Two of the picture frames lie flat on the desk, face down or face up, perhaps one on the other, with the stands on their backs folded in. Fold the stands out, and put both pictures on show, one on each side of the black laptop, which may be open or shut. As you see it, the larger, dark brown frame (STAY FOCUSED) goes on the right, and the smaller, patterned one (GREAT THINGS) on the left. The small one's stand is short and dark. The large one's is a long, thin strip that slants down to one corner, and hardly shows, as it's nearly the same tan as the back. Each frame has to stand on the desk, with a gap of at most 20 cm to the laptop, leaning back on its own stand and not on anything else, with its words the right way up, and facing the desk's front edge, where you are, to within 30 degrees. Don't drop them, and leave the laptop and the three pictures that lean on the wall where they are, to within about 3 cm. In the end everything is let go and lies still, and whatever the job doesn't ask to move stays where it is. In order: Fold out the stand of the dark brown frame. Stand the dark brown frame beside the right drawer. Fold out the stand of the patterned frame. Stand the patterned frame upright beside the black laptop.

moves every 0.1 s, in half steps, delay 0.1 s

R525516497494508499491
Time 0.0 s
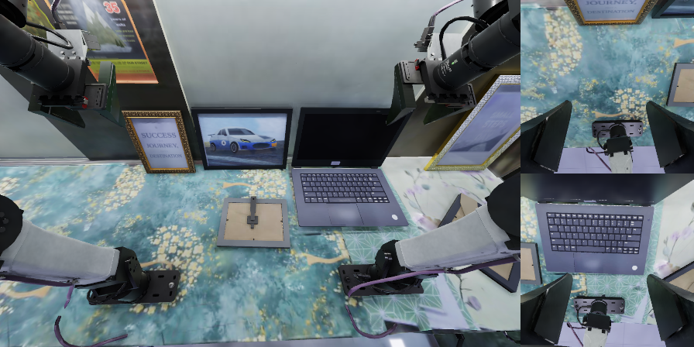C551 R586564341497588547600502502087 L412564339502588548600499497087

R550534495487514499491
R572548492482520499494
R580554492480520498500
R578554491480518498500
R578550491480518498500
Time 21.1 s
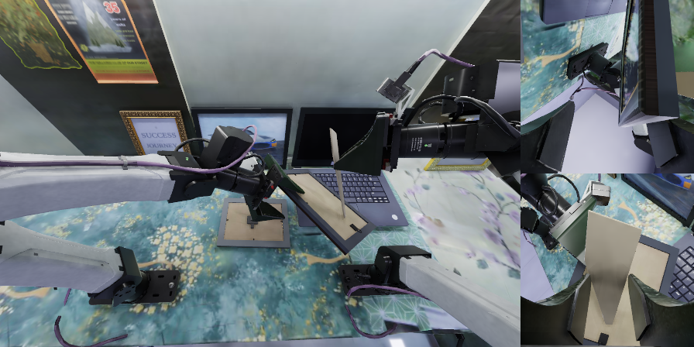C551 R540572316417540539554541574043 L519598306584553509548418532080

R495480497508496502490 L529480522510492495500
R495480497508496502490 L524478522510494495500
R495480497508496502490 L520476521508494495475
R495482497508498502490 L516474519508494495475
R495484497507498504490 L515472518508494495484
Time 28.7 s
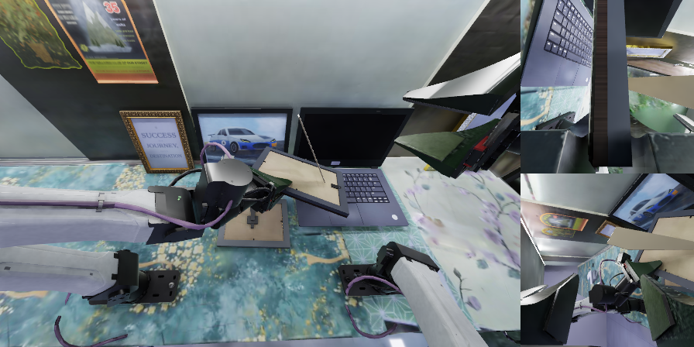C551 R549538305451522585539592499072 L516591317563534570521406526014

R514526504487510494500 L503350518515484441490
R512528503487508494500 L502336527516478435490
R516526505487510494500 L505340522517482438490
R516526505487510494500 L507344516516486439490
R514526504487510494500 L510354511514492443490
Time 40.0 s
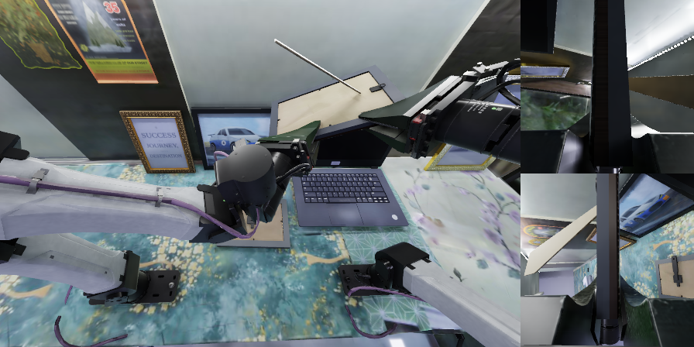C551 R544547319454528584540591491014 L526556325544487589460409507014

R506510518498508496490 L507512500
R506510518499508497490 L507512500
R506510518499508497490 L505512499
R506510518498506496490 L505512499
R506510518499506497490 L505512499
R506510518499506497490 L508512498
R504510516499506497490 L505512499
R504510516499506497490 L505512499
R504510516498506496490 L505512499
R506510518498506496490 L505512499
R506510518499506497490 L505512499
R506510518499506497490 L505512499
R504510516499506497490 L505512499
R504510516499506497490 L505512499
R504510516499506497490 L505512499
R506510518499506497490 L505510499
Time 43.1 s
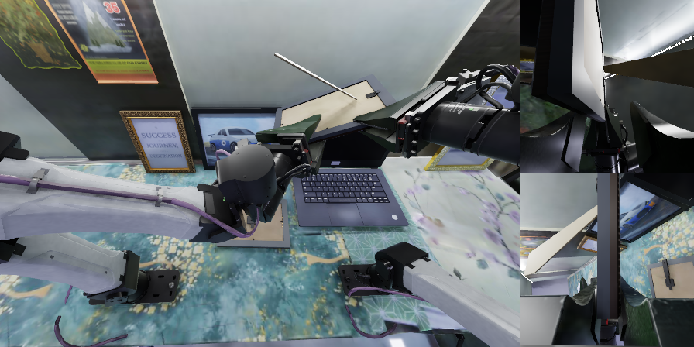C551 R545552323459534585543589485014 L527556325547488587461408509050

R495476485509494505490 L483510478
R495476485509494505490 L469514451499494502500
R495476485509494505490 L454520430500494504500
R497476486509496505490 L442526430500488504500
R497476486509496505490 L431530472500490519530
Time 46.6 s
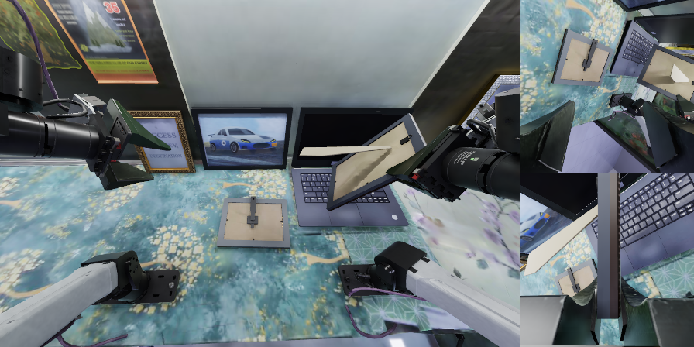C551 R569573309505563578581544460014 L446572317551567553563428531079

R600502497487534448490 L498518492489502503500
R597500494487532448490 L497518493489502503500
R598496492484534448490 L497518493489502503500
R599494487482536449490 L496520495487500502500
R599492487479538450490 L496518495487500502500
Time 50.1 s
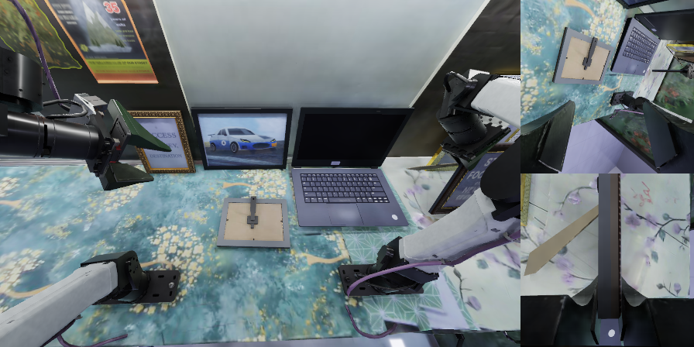C551 R644594330581557485505467406014 L447572316552567553563428529079

R502500471486504501490 L493520496487498502500
R502500471484504500490 L493520496487498502500
R502500471484504500490 L493516496489500503500
R500500469484504500490 L496516495491500504500
R500500469484504500490 L496516495491500504500
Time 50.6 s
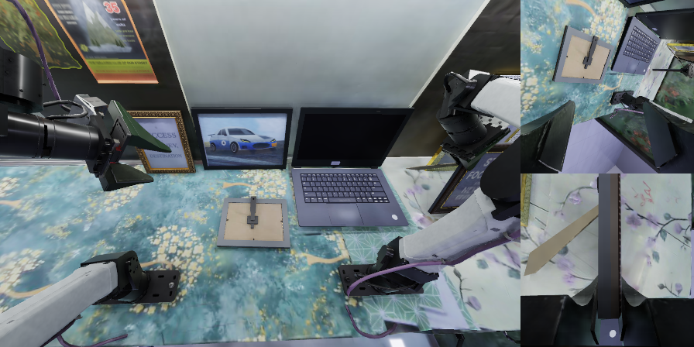C551 R644594331580557485505468405014 L447572316552568552563429530079

R500500469484504500490 L495514497492500502500
R501500468484504500490 L494514499492498502500
R501500468484504500490 L495514497492500502500
R499500467484504500490 L495514497492500502500
R499498467484504500490 L495514497492500502500
R499498467484504500490 L496514495492500502500
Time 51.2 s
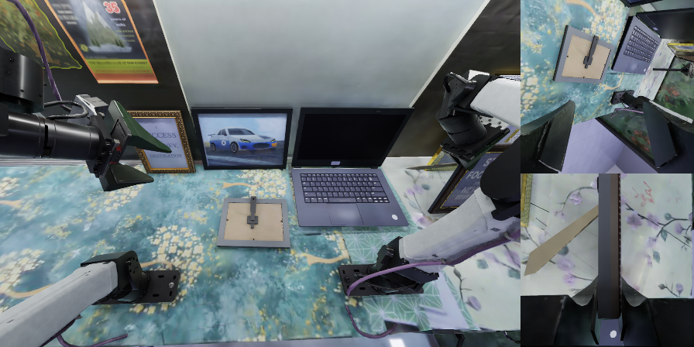C551 R644594331581557485505468405014 L447573316552568552564429530079

R501496468484504500490 L496514495492500502500
R501496468484504500490 L495514497492500502500
R500496469484504500490 L495514497492498502500
R501496468484504500490 L495514497492498502500
R500496469484504500490 L495514497492498502500
R501496468484504500490 L497516498490498501500
R501496468484504500490 L497516498490498501500
R500496469484504500490 L495514497492498502500
R500496469484504500490 L495514497492498502500
R501496468484504500490 L497514498492498502500
R501496468484504500490 L497512498492498502500
R500502469484504500490 L497512498492498502500
R501508468484504500490 L495512497492498502500
R499514467484504500490 L495512497492498502500
R499518467484504500490 L495512497493498503500
R500514469484504500490 L497512498493498503500
R502512471484504500490 L496512500493498503500
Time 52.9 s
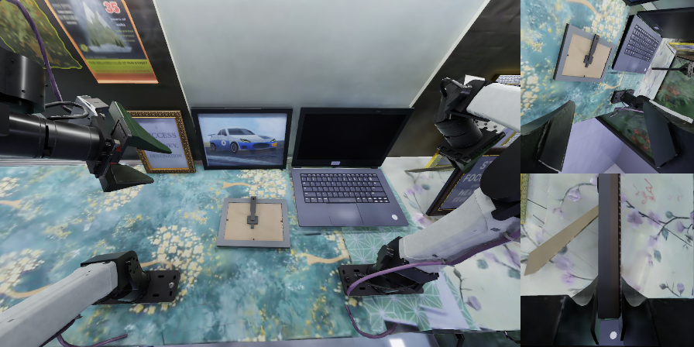C551 R644597330580557485505467406014 L447573316552568551564429530079

R502514471484504500490 L496512500493498503500
R500518469484504500490 L493512500493498503500
R500500500500500500490 L494512499493498503500
R500500500 L494512499493498503500
L497510498493498503500
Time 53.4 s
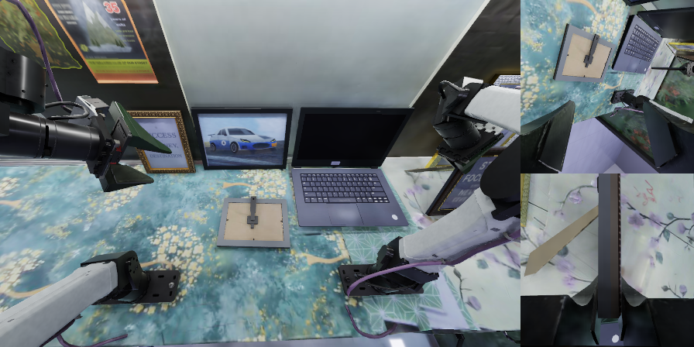C551 R645597331581556485505468405014 L447573316552568551564429530079

R500500496 L497510498493498503500
R499502495 L496510500493498503500
R499502495 L493510500493498503500
R499504502493502500490 L494510499493498503500
R498506508488502500490 L494510499493498503500
R499508513484502500490 L497510498
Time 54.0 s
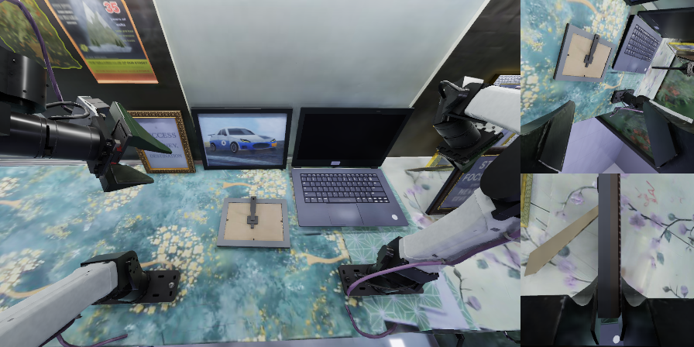C551 R645597331581556485505468405014 L447573316552569551563429531079

R498510515478502501490 L497510498
R496508507483504501514 L497510498
R495506497487504502514 L494510499495498501500
R493504489492504502512 L493510500493498503500
R493498481489504503500 L494510499
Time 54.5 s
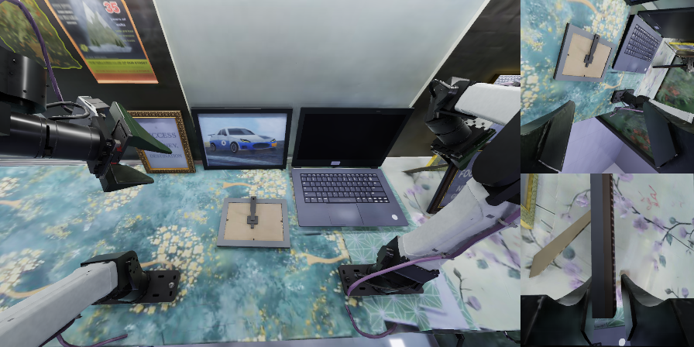C551 R646599336582555483504465407027 L447573316552569550563429531079

R493498481486502503500 L497508498
R493498481486502503500 L497508498
R493498481486502503500 L497506498
R493498481486502503517 L496506500
R492498479485502505517 L494506499
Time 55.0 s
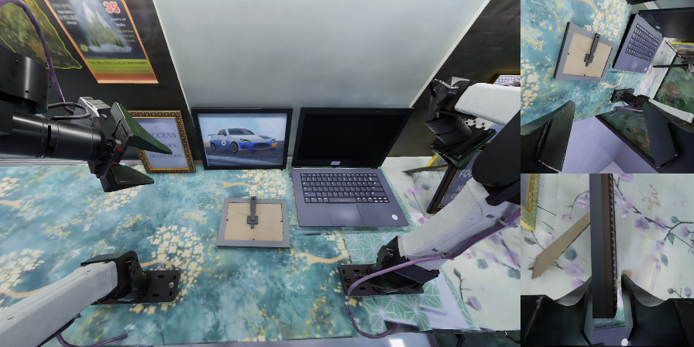C551 R646599336582555483504466406027 L447574316552569550563429532079

R492498479484500504511 L494506499
R492498479484500504500 L494506499
R492500479484500504500 L496506500
R492500479484500504500 L496506500
R470476484484500504500 L496506500
R447454491484500504500 L496506500
R427436493484500504500 L496506500
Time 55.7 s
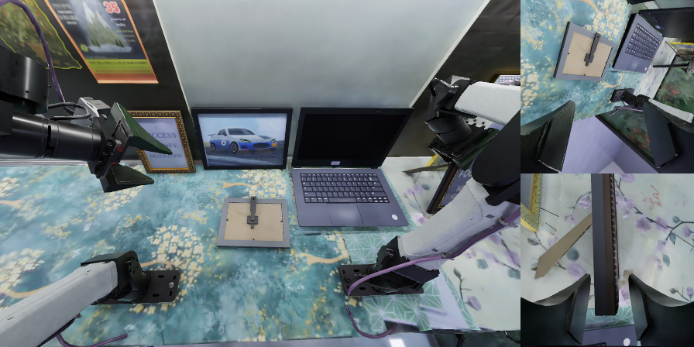C551 R645597338583554485504469405044 L447574316552569549563430532079

R419434479476504504500 L496506500
R413472459467498513508 L496504500
R408504447461492518508 L497502498
R404526439459486522505
R399528439459482525500
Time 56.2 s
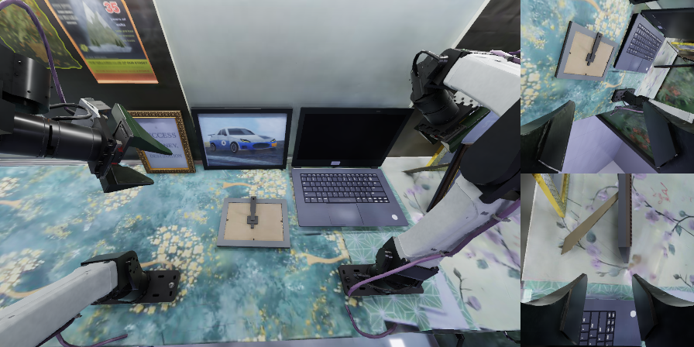C551 R630588345582556492510472404052 L446574316552570549564430533079

R397530435461480526500
R398520433464480525500
R401514428467480524500
R402512426468480522500
R404514423466480521500
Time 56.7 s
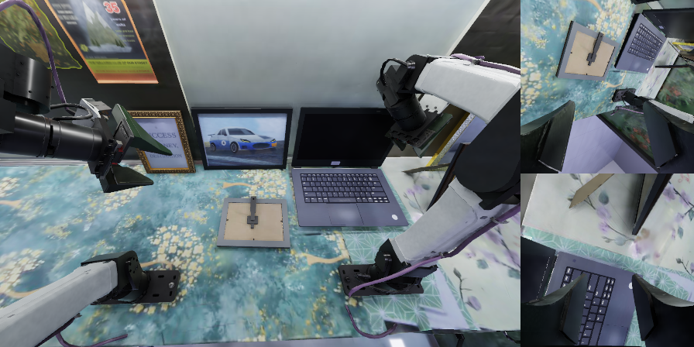C551 R611594345576565500529467410052 L446574316551571548564431533079

R406514420464480520500
R409514419465480519500
R414514415464480518500
R416512414465478516500
R419512414466478514500
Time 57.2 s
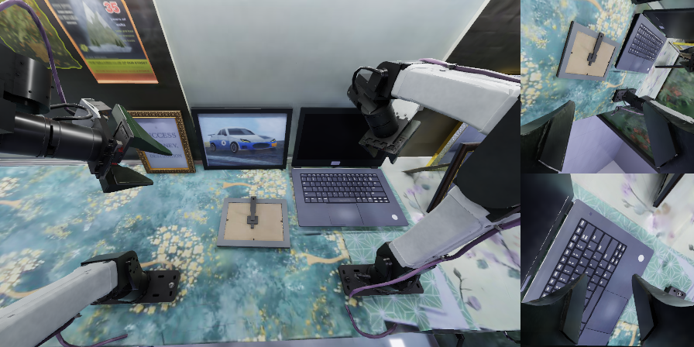C551 R592599343567574509548467418052 L446575316551571548564431533079

R420510412465478511500
R422508413465478511500
R426508413466478510500
R432508412464480509500
R435510414465478507500
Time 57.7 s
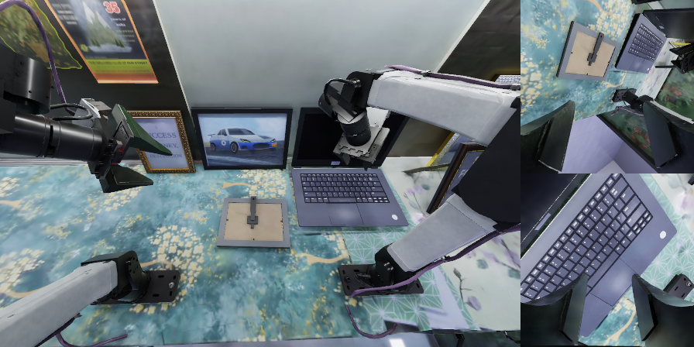C551 R571603340556581518565470431052 L446575316551571548564431533079

R436510417466478505500
R438512418466478505500
R437514422467478504500
R439516428467480504500
R439520435468480502500
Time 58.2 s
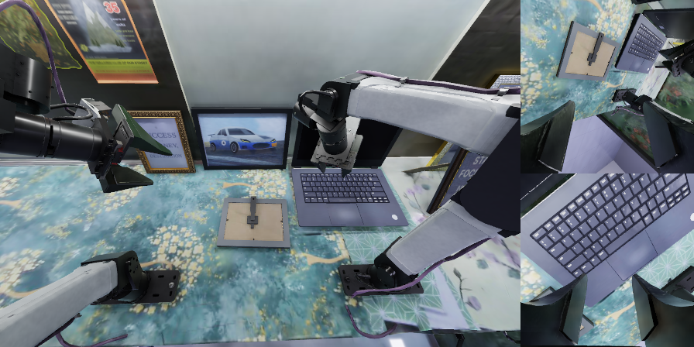C551 R553606334544587523580474445052 L446575316551571548564431533079

R436524443468480502500
R433522452472480504500
R430516457473480507500
R431516460474480508500
R431518460474478508500
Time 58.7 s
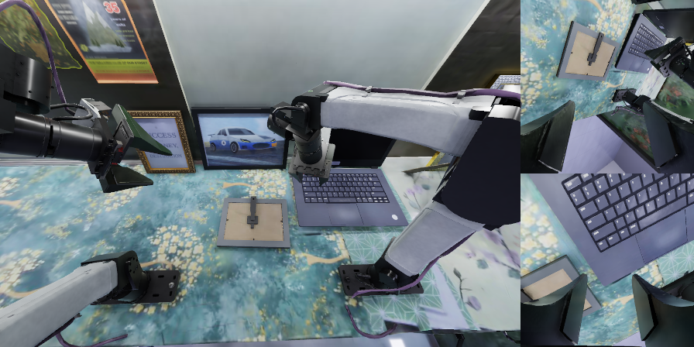C551 R536611330533592523589478460052 L446575316551571548564431533079

R431520460474476505500
R431524463474476505500
R432526466473476507500
R435528468471476506500
R436530471471476506500
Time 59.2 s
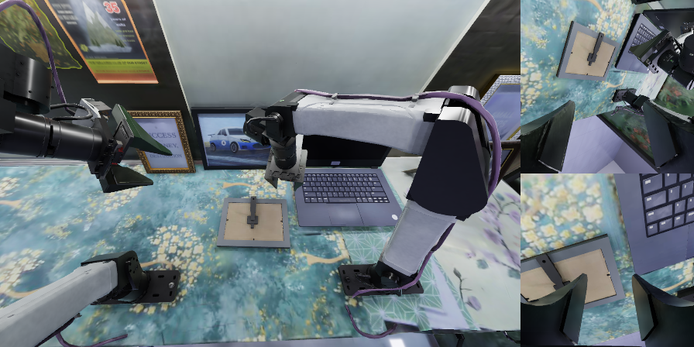C551 R518616329520596522595487472052 L446575316551571548564431533079

R437532473471474508500
R442534472473474507500
R464524471475480503500
R473522472476482502500
R482520472477482500500
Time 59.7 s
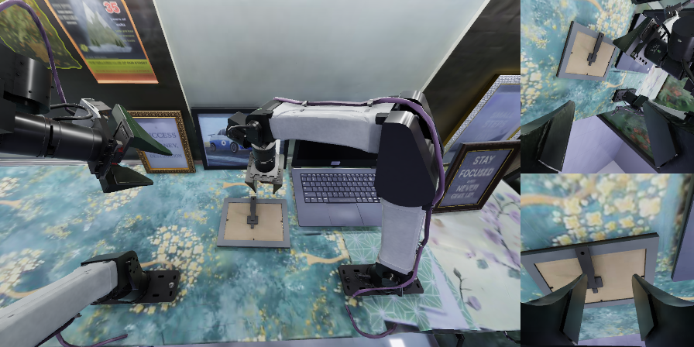C551 R503622330507598517599496484052 L446575316551571548564431533079

R483520474478484498500
R488520474479484496500
R492518471480486495500
R497514470480486495500
R502512471480488495500
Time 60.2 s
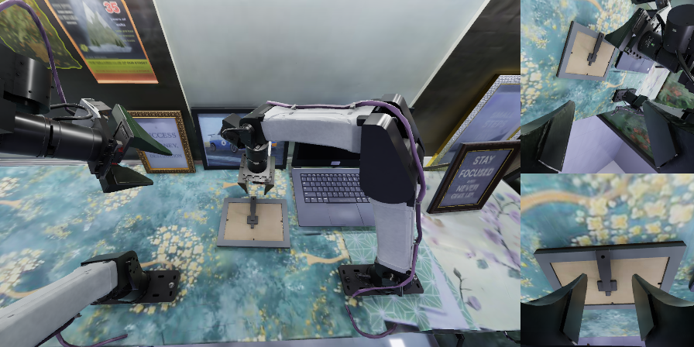C551 R496626332500599514599501489052 L446575316551571548564431533079

R504512470481488493500
R504514470481488493500
R503514472481488493500
R509512470482490491500
R514508469483490490500
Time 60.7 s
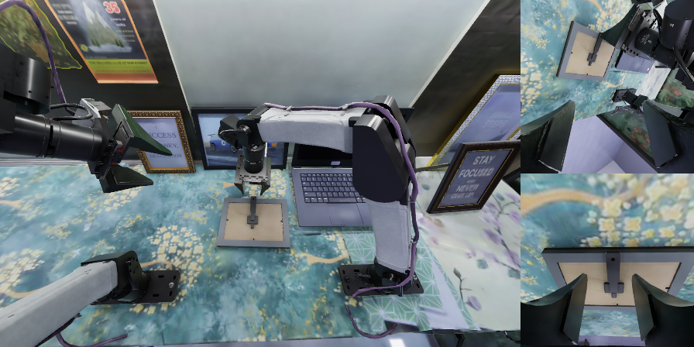C551 R493627332497599513600504492052 L446575316551571548564431533079

R520506468484492488500
R520506468484492488500
R520506468484492488500
R520506468482492487500
R522506467482492487500
R522506467482492487500
R523506465482494487500
R523506465482494487500
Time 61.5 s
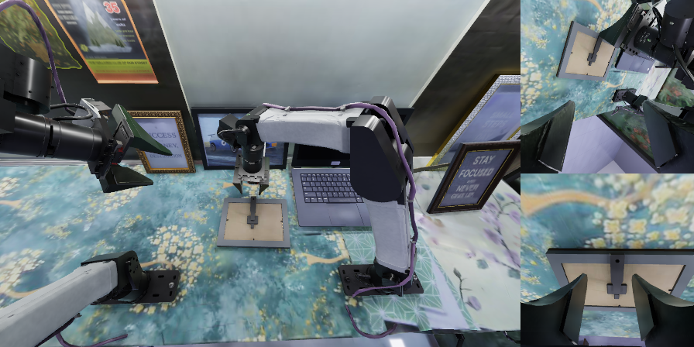C551 R492627332496599513600505493052 L446575316551571548564431533079

R523506465482494487500
R523506465482494487500
R525506466482494487500
R524506468485494486500
R528504470485494486500
R529502471487496487500
R529502471487496487500
R529502471488498486500
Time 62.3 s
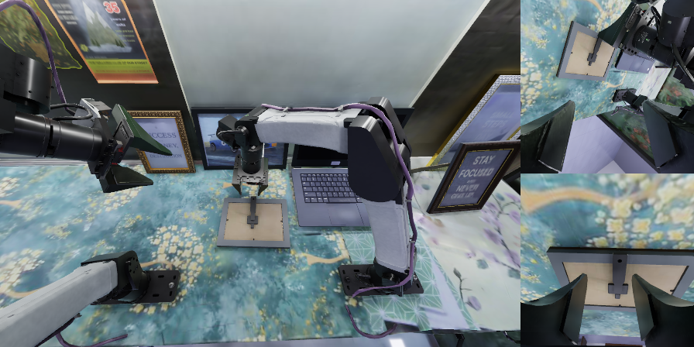C551 R491628332495599512600506495052 L446575316551571548564431533079

R531502472488498486500
R531502472488498486500
R531502472488498486500
R531502472488498486500
R531502472488498486500
R529502471487498487500
R529502471487498487500
R528502473487498487500
R529502475488498486500
R529502475488498486500
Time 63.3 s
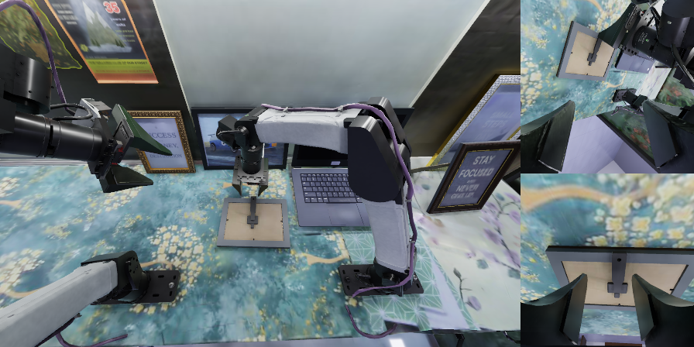C551 R492628331495599511600505495052 L446575316551571548564431533079

R528502477489498487500
R526502476488498488500
R525502478488498488500
R528510473489496487500
R529514468488496486500
R530520467489496484500
R532524463487496483500
R534528462485498482500
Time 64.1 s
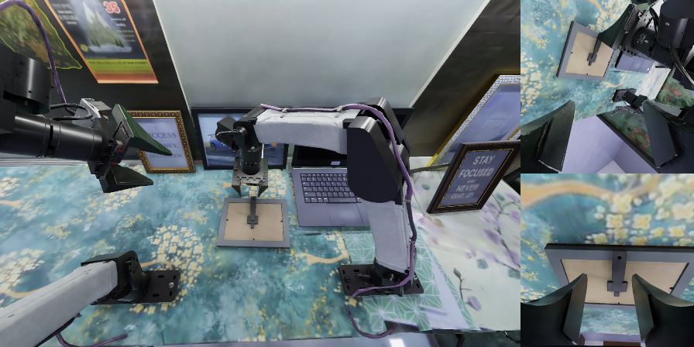C551 R491628330496599510600505496052 L446575316551571548564431533079

R537532462485498482500
R538532465485498482500
R536524468486498484500
R531520472489500487500
R530516474489500487500
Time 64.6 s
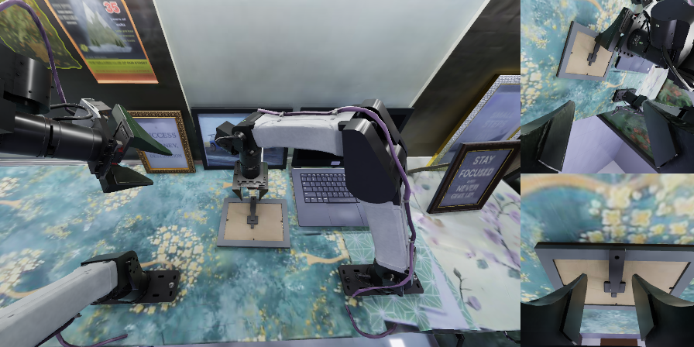C551 R492630328498600508600502497052 L446575316551571548564431533079

R529516475489500487500
R527512479490500489500
R527512479490500489500
R527512479491500488500
R527512479491500488500
R527512479491500488500
R527512479490500489500
R527512479490500489500
R527512479490500489500
R526510481490500489500
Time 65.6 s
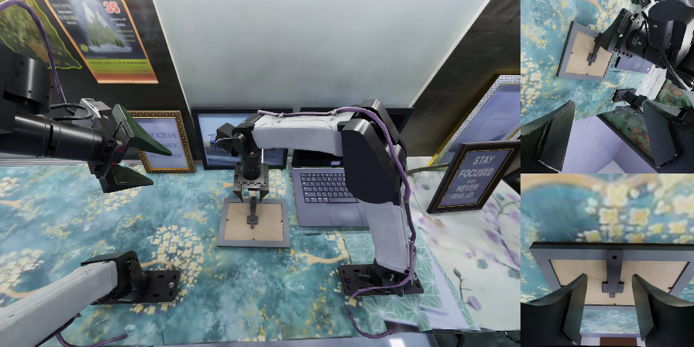C551 R493631328499600508600501497052 L446575316551571548564431533079

R526510481492500490500
R523508481492500490500
R522506483492500490500
R518504485494500491500
R518504485494500491500
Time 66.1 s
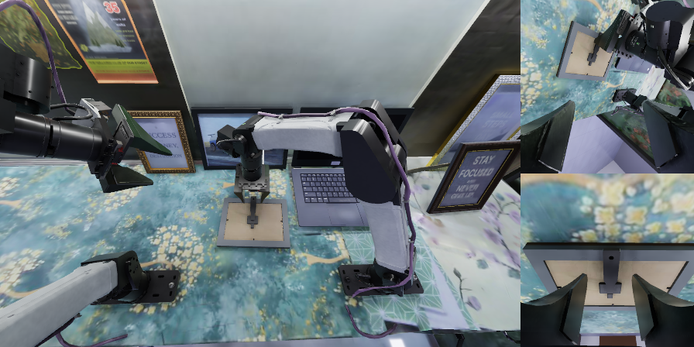C551 R494632327500600507600500497052 L446575316551571548564431533079

R518504485494500491500
R518504485494500491500
R518504485494500491500
R517504487495500492500
R514502488494500494500
R514502488494500494500
R514502488494500494500
R513504489495500492500
R513504489497500493500
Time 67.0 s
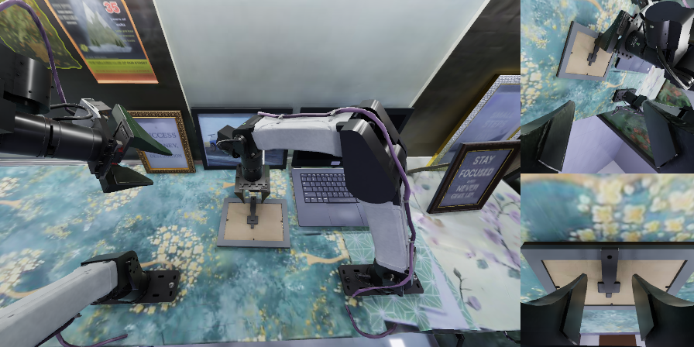C551 R494632327501600506600499497052 L446575316551571548564431533079

R511510490496500495500
R510514492
R509518494
R505522496
R501518498
